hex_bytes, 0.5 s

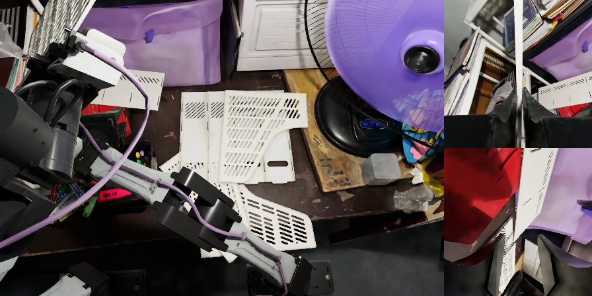R -267 698 366, -7 52 85, -2 -85 52, 41. L -231 345 286, -5 1 100, 70 71 3, 5. Camera 821, 0 93 37, 100 0 0

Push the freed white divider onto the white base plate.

7FB80E7F97FC7FE802853800800800800800800FFF
